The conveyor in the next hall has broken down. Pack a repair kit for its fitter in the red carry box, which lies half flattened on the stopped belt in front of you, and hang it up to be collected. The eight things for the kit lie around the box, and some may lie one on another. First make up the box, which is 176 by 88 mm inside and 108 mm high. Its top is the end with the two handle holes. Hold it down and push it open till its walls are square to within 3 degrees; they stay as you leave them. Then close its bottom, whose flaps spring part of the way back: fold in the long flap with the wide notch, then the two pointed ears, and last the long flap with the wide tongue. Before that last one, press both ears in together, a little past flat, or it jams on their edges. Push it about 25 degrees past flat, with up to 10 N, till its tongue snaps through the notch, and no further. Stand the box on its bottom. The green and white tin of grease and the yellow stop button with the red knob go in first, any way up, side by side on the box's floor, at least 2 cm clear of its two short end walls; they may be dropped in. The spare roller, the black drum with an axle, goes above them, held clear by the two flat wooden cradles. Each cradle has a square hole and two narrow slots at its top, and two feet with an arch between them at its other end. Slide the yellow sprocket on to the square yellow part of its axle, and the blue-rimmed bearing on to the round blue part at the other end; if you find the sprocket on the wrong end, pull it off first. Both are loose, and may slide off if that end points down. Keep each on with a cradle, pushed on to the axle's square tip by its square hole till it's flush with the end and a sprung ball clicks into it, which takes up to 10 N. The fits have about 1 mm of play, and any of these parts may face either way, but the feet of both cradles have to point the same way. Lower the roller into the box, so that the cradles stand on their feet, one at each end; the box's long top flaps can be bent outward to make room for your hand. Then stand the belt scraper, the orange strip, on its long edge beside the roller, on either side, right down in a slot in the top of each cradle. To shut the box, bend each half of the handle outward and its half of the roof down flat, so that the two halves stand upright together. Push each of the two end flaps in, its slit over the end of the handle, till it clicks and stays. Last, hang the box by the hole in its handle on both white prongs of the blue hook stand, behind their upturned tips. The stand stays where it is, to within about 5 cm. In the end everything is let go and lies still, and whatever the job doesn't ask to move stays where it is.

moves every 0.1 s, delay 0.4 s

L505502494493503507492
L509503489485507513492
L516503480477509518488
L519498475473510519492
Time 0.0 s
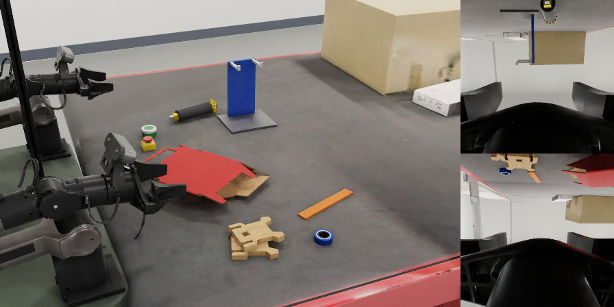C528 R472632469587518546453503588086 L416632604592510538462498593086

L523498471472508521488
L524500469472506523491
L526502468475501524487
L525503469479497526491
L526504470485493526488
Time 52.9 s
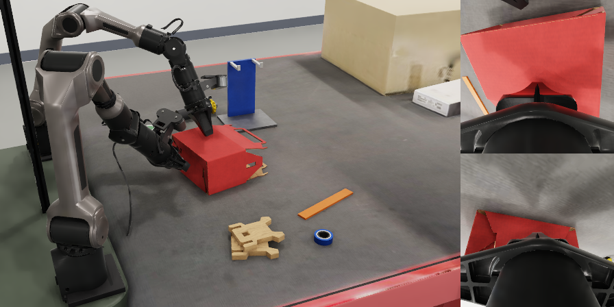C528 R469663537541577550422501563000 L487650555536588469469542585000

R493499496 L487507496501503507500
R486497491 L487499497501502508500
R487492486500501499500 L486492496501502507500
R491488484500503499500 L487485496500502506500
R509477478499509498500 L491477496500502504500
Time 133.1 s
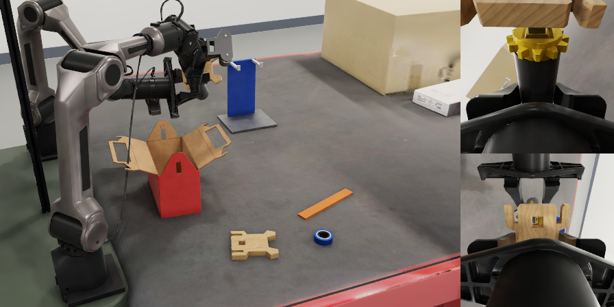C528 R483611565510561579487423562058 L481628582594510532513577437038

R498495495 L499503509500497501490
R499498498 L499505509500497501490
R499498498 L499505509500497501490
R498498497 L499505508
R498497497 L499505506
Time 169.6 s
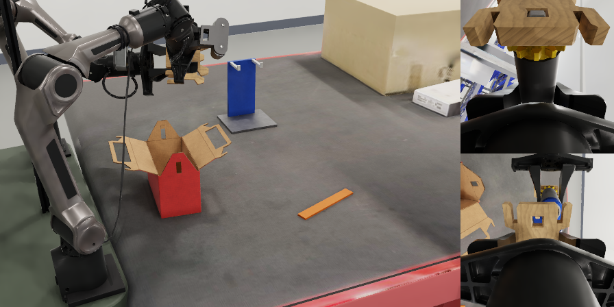C528 R477594537501558582501418558058 L469603561594484470502414552038

R501486509507501502490
R501487508507501501490
R500490505505501501490
R500493503
R500496501
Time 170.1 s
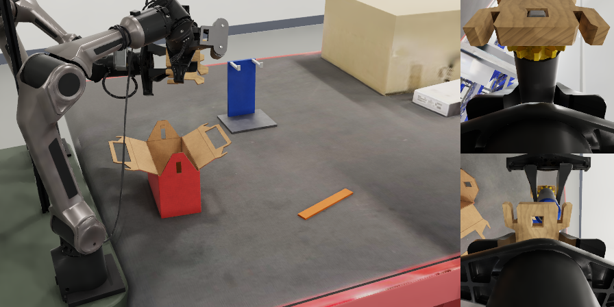C528 R477594539501556583502417556058 L469603561594484470502414552038

hold
hold
hold
hold
R499503501
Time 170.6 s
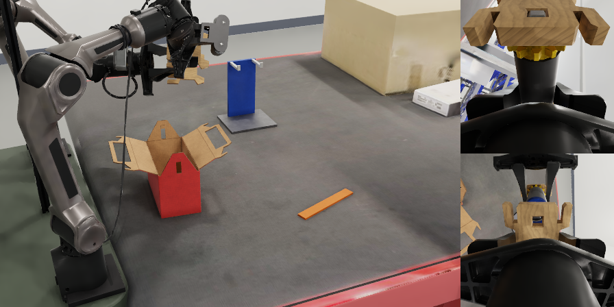C528 R478591541502552586503414552058 L469603561594484470502414552038

R499505502
R499505504
R499506504
R499506504
R500507504
R500507504
R500507505
R500507505
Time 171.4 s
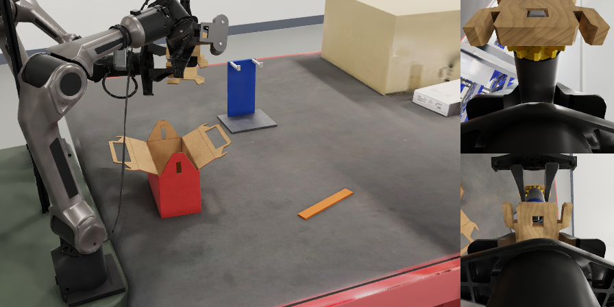C528 R477591542502551586503414551058 L469603561594484470502414552038

R500507505
R500506504
R499506502 L500500498
R499505501 L500500498
R499505501 L499500498
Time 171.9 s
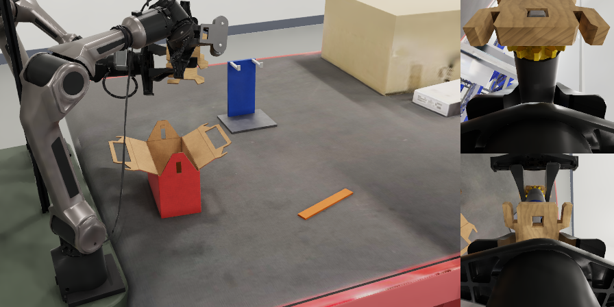C528 R477592544502551586503414551058 L470603561594484471502415552038

R498505501 L499500498
R498505501
R498505500
R498504500
R498503500 L499499498
R498502500
R498501500
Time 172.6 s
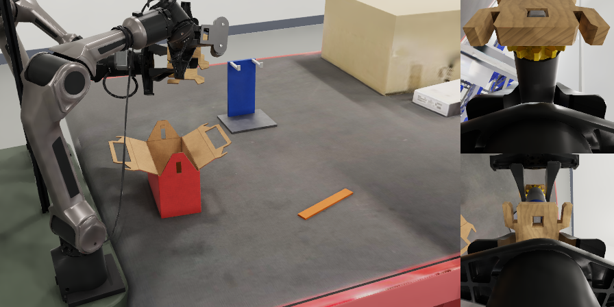C528 R477592544502551586503414551058 L470603562595485471502415552038

R498501500
R498501500
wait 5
R499503503
R499505506
R500507508
R501509511
R501509511
R502507509 L500498500
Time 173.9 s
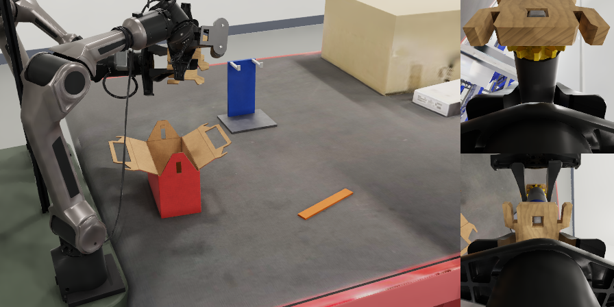C528 R477593545503551586503414551058 L470604562595485471502414552038

R502507508 L500498499
R502507507 L500498499
R501507506 L500497498
R501506505 L500497498
R501506505 L500497498
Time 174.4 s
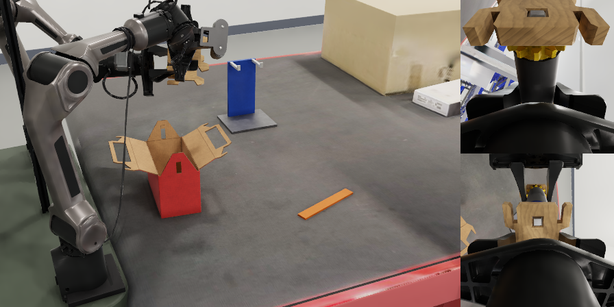C528 R477594546502551586503414551058 L470604562595485471503415552038

R501506505 L500497498
R501506505 L500497498
R501506505 L500497498
R501506504 L500497498
R501506504 L500497498
R501506504 L500497497
R500506504 L500497497
R500505504 L500496497
R500505504 L499496497
R500505504 L499496497
R500505504 L500496497
R500505504 L500496497
R500505504 L499496497
R500505504 L499496497
R499501499 L500496497
R497496494 L500496497
R498497494499499500519 L499496497
R498498495499499500519 L499496497
R499497496500500500513 L500497500
R505495495 L502503510499497501490
R507494495501503499500 L502506511499496502490
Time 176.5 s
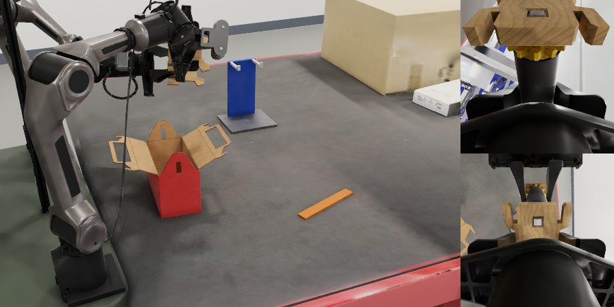C528 R477595547502551586503414551060 L470604562595486471503415552038

R508494495501503499500 L502506511499497502490
R506495496 L502506510498497502490
R507487483 L501505508498498502490
R507480471 L500505504
R522484464498502493500 L500504501
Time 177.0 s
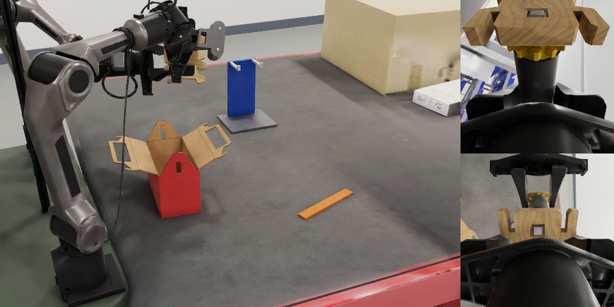C528 R475596547499553585503415553075 L469602558593483467502414550038

R536490465495503488500 L500503499
R554507467490503483493 L500501498
R566520467484503480493 L500501498
R571536469479500480492 L504499481501503506490
R571546469476498481495 L509497464501505512490
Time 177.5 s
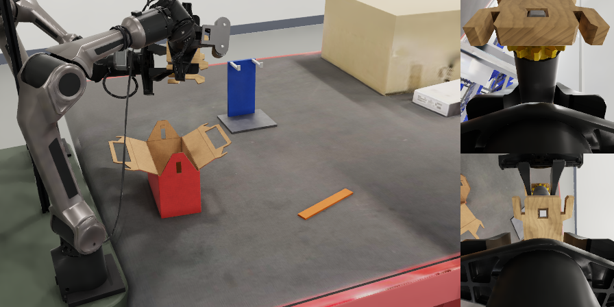C528 R480592539503553584502415553075 L470603561594484470502415552038

R566554471475494483494 L513496450500506523490
R562557471474492485500 L514493445500506529490
R557560472473489487494 L510496448499507535490
R553562473473487488495 L504499452498508539490
R549564473474485490493 L498506456497510542490
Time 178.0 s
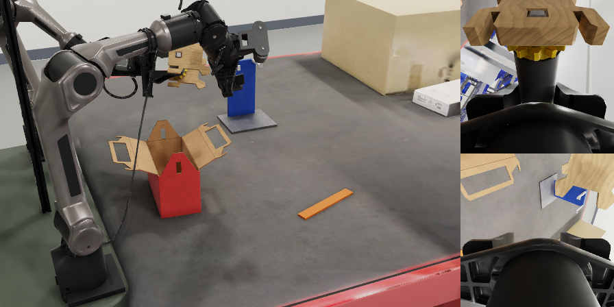C528 R505602526519569570483432571065 L471604555594492467511415552038

R547565473474484491495 L493512458496513545490
R545565472475483491495 L485513458495518544490
R545564471476482491500 L479512459493521544490
R543558471478483491500 L476510464492524541490
R541552471480484490500 L472508467491526539490
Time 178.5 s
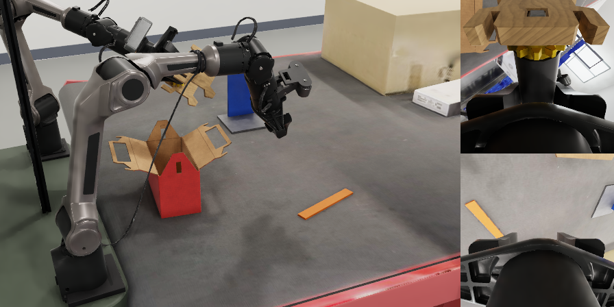C528 R527630516519587546462463585055 L475604535583537459555435553038

R531542476485488491500 L472513474493524531490
R522534481490492493500 L471517479494521524490
R513515487494496494500 L473510487496515515490
R507501490496498496500 L476500491497511509490
R504492492497499497500 L477490494497509505490
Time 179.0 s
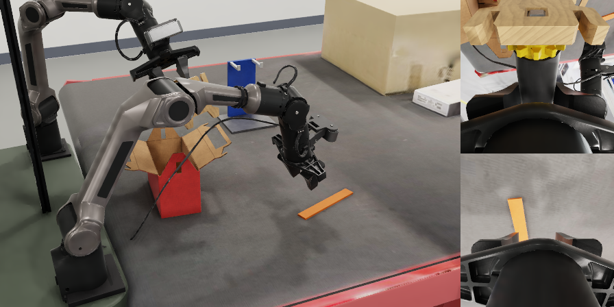C528 R542660507517596524441490580052 L473610521541568439590482540038

R503489493497499497500 L477486494497508504490
R503488493498499497500 L476487494497508504490
R503488493498499497500 L476488495497508505490
R502489494498499497500 L478490496498508504490
R501490496 L482492497499506503490
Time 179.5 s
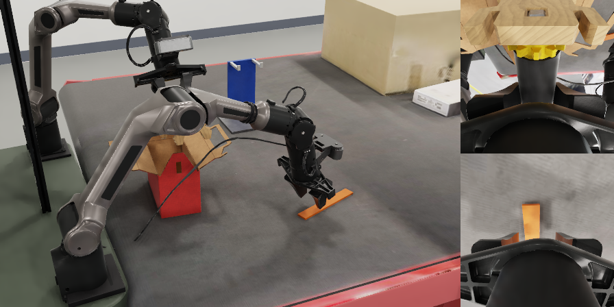C528 R546669505519596521437496578052 L472616519526571435594495533038

R500494498 L487496498500504502490
R499498499 L492499499500502502490
L497502499
R498501500 L499503499
L500502500
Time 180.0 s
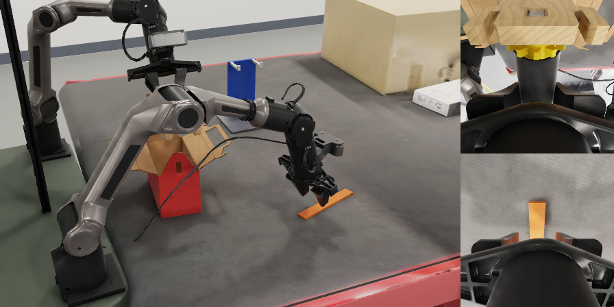C528 R547666503522596519436499577052 L468613518521570432596498527038

L500502500
L500502500
L500502500
L500502500
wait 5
L498511507503500502490
L496519515506499502490
L496525518509499503490
L497525519510499502490
L499521515510500501490
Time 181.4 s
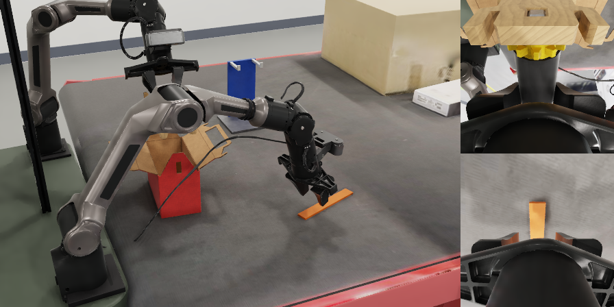C528 R547666503521596519436499577052 L466613518519570431597500526038

L499519512510500501490
L500518509510500501490
L500519505509499502490
L501521501510499503490
L501521498510500503490
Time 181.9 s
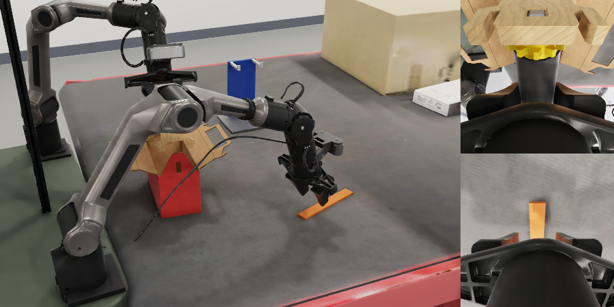C528 R547666503521596519436499577052 L465621522516577438596501526038

L503521498510500502490
L503519499510500501490
L504519499510500501490
L505521499511500501490
L505526501510500501490
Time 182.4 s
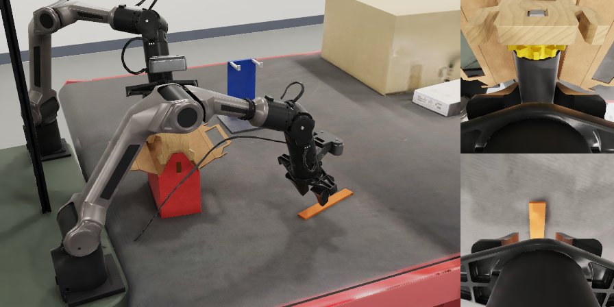C528 R547666503521596519436499577052 L464628523513584447596502527038

L504531502509500500490
L502541503508501500490
L502551506508501501490
R501509500 L502549506506501501490
R501517500 L503539505504501498490
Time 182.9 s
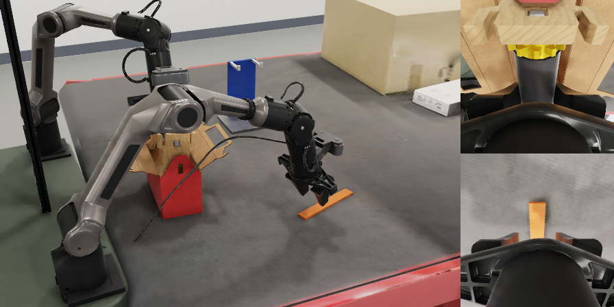C528 R547666503521596519436499577052 L465633520513587453596501528038

R501520500 L502530504503501498490
R502521501 L501526503503501498490
R502518501 L501520503503502498490
R503514501 L500516503503502498490
R503509501 L499511504503502499490
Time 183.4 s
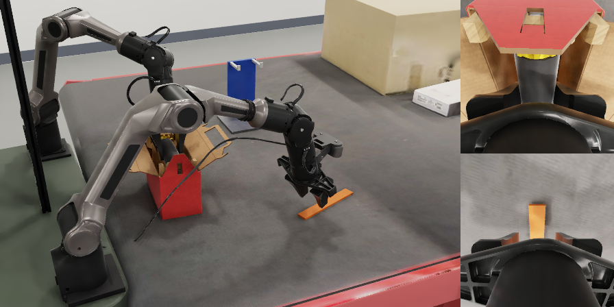C528 R546668503521596518436499577052 L465650521510590457596503528038

R502506502 L499507503503502499490
R502505501 L499504503503502499490
R502505501 L499504504503502499490
R502505501 L499505504503502499490
R501504501 L499505504503502499490
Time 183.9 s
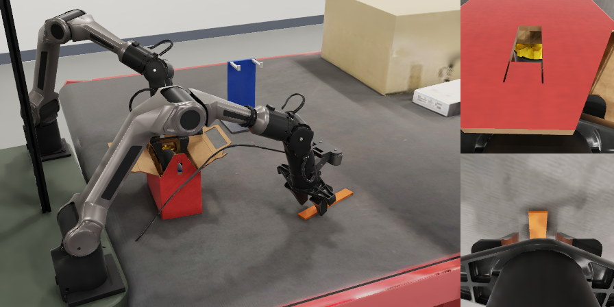C528 R547672503521596518436500577052 L466656521511590457596502529038

R501502501 L499504504503502499490
L499504504503502499490
L499504504
L499503503
L499502502
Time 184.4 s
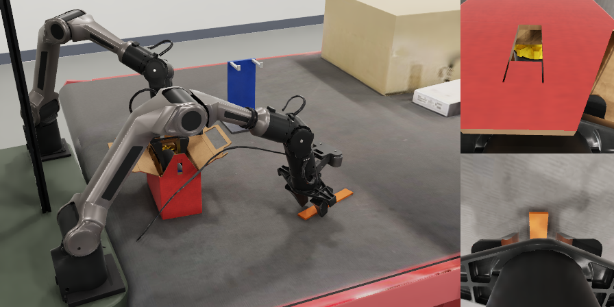C528 R547673503522596518436500577052 L466656521511590457596502529038

L499502502
L499502502
L499502502
L499502501
L500502501
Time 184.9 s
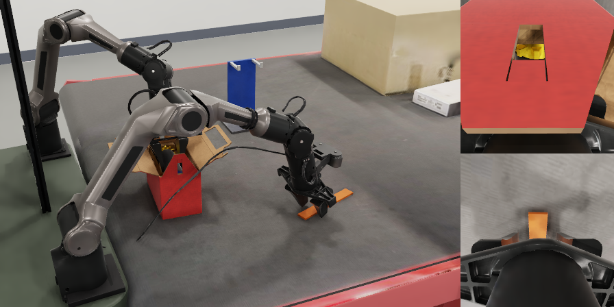C528 R547674503521596518436500577052 L466656521512590458596500527038

L500502501
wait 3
R500500500500500500460 L500501501500500501514
R500500500500500500460 L500501501500500501509
R500500500500500500474 L500501501500500501505
R500500500500500500489
R500500500500500500489
R500500500500500500489
R500488500 L499485501
R500476500 L498470501
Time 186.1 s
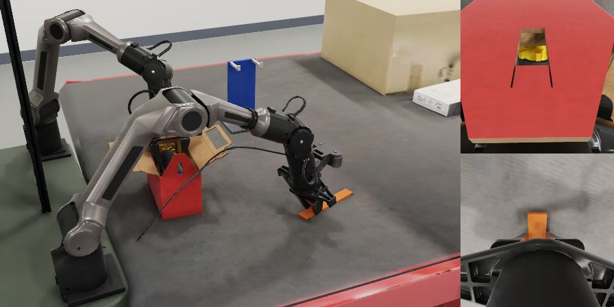C528 R547674503521596518436500577023 L465657521512590459597499526046

R497469510500495496490 L498455501
R494465520499490491490 L498444499
R491464535497481482490 L504444519499495496500
R487465549496473475490 L509448540499489495500
R484465555495468470490 L514450559498483492495
R484464556495467467490 L515450567497481491495
R485461554496467465490 L513450568497480489495
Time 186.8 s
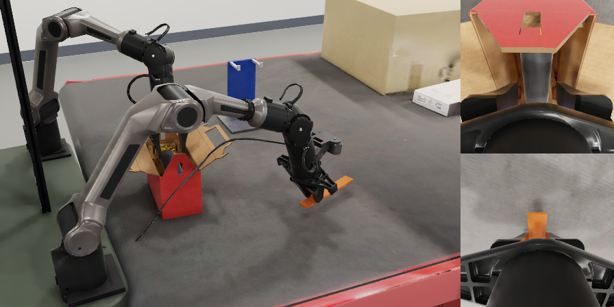C528 R547665506525595520432503573023 L466646523510591460596501527046

R485459554497468464490 L511453569497479488500
R483457553498468463490 L511454568497478487500
R481455554499469462490 L512454569497478485500
R477453554500469460490 L513453568498478484495
R474451554501469460490 L514453568499478482495
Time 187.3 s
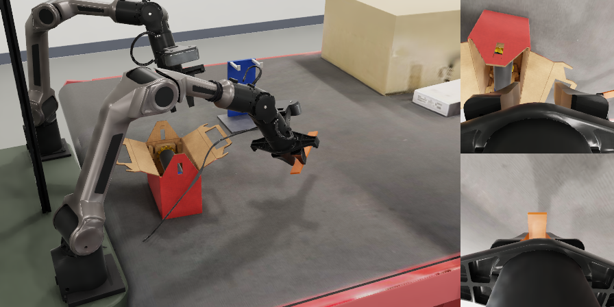C528 R540653527548582531415536538023 L472626548530588462587492549041

R469449554503470459490 L513456562499480482500
R466447553504470459490 L513457556500481482500
R461445552506471458490 L512468534500488486500
R456444551508471459490 L511477515500493490500
R450442548510472458490 L510484504500497493500
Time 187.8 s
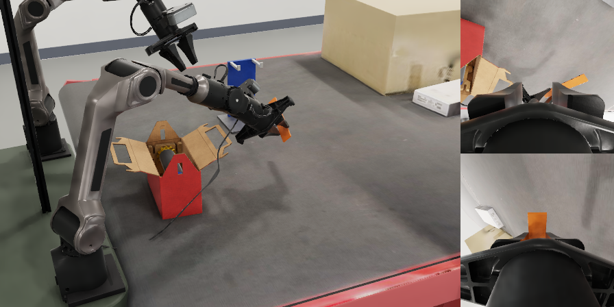C528 R531641547563557552432573501023 L475610577553580473566481573036

R446441546512472458490 L509486500500498493500
R441442542514473458490 L509488500500499494500
R438443538516474459490 L509488499500499494500
R440451531516477464490 L508490500500499495500
R444457525516479468490 L506493499500499496500
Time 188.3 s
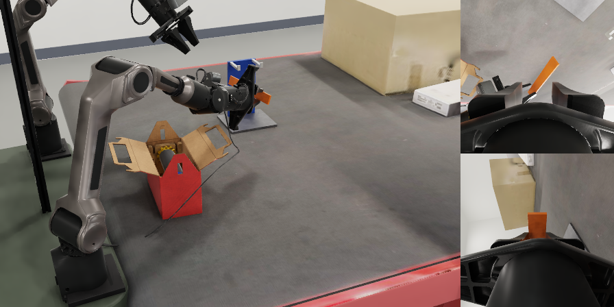C528 R516626566558524578480597485023 L476604589563575481554476580036

R462466516513486479490 L503497499
R477474508510491488490 L501499498
R488481503508495495490
R492485501507497498490
R493486501507497499490
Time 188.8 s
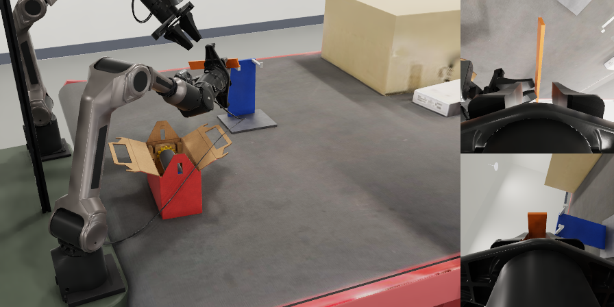C528 R496611580533491594530595498023 L478601589567572482552472581036

R493485501506497499490
R494487501505498500490
R496491501504499500490
R498495500
R500497500
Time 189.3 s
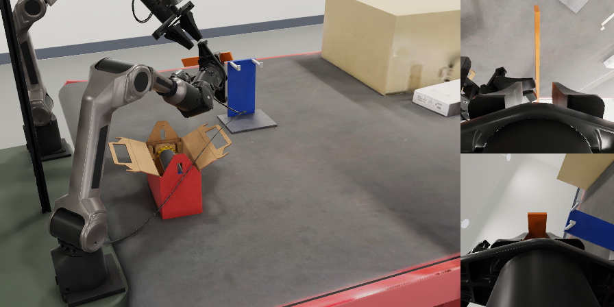C528 R493608581528485595537593503023 L479601589567572482551472581036

hold
hold
hold
hold
hold
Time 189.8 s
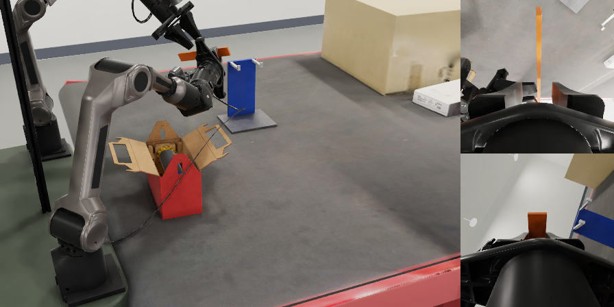C528 R491605581526481595537592508023 L479601589567572482552472581036

L505503500
L509507499501501499500
L513511498
L515515498
L514516499
L511513499
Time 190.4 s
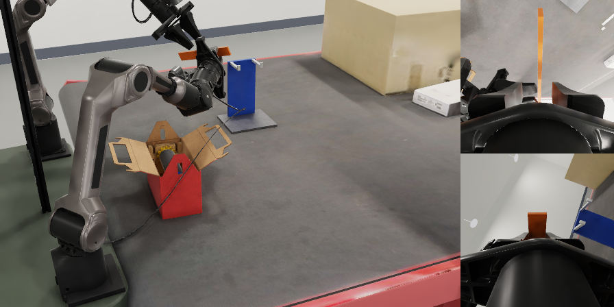C528 R492605581527481595537593508023 L479601589568571482551472581036

L507509500
L504506500
L503504500
L502503500
L502503500
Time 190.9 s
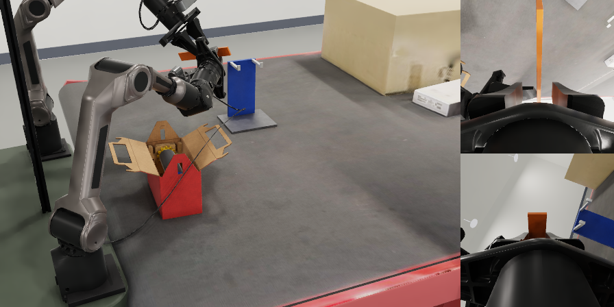C528 R492605581527481595537593508023 L483605588568571482551471581036

L502503501
L501502501
hold
hold
hold
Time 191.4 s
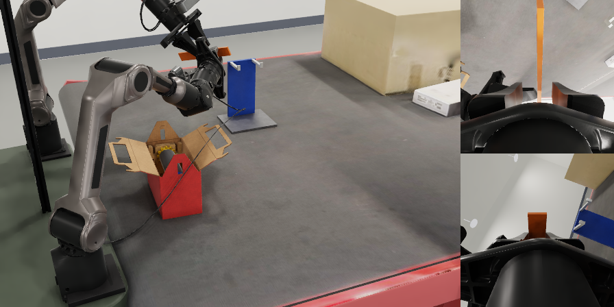C528 R492605581527481595537593508023 L484605587568571482552471581036

L500499501500500500464
L500499501500500500464
L500499501500500500479
L499500498
hold
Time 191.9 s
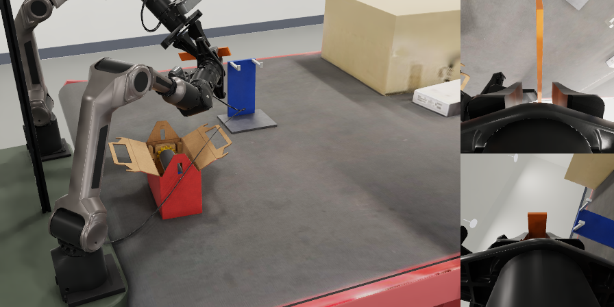C528 R492605581527481595537593508023 L484606587568571482552471580036

hold
R500500499500500500528
R500500499500500500528
R500500499500500500519
hold
hold
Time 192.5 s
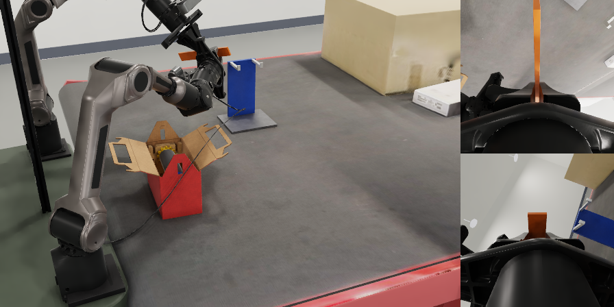C528 R492605581527481595537593508027 L484606588568571482552471581004

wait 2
R498503489
R496506477
R501507468499502502500
R506505464499504503500
R525505460498511509500
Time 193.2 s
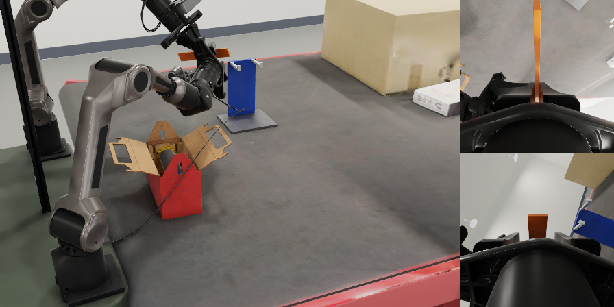C528 R492605581527481595537593508049 L484606587568571482552471580004

R542507457497517515500
R556512453497523521493
R562517450497526525493
R562521448498526527492 L500505485499504502496
R561522446499526528500 L500510469499509504496
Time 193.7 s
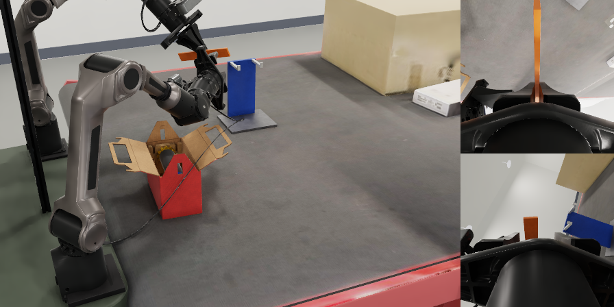C528 R495608568534486593531595503049 L484606587568571482552471580004

R559523444500526528494 L500516447499516506496
R556523443501525528500 L499520434499521508496
R554522443504525528494 L498522425499525508497
R553519443505524527500 L497523422500526508496
R550518442507523526500 L494524421499526508496
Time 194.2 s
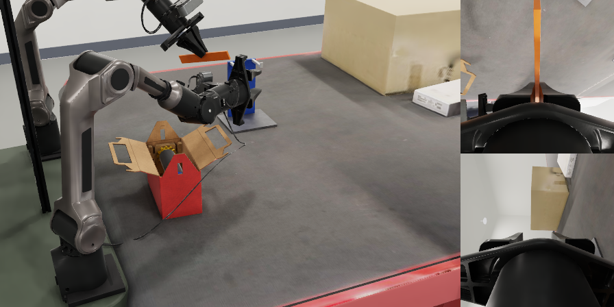C528 R519613546568505574497600495039 L484607582565572478557473578004

R548519440508523526500 L490525420499526508496
R542520445508520523500 L483527423498525510496
R537521450507517520500 L477528425498524512496
R523518469503510513500 L470526435497521513496
R511513486501504507500 L465524444497519514496
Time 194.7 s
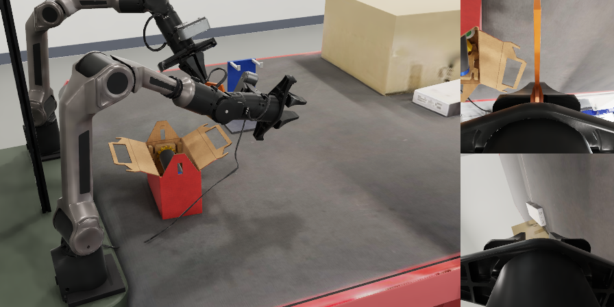C528 R541620521583531546460591511033 L485617552547578458581481555004

R503509498 L471525464498513510497
R502507502 L479527480499508507497
R502507502 L486518493499505504497
R502506502497498500500 L490510497499503503496
R501505501497499500500 L490503498499502502496
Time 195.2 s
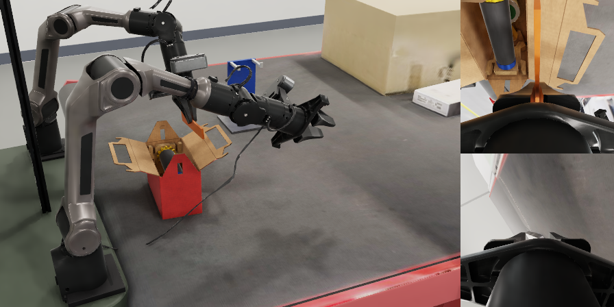C528 R551624506583544534447580528033 L478628526523581446594494532004

R501503501 L490500499
L490500499500502502496
L489498499500503502496
L490497499500502502496
L492498500
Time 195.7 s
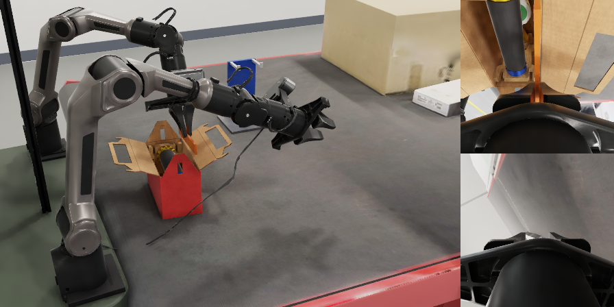C528 R551625506583545534446579527033 L475635521517582445596498527004

L494498500
L497499500
hold
hold
hold
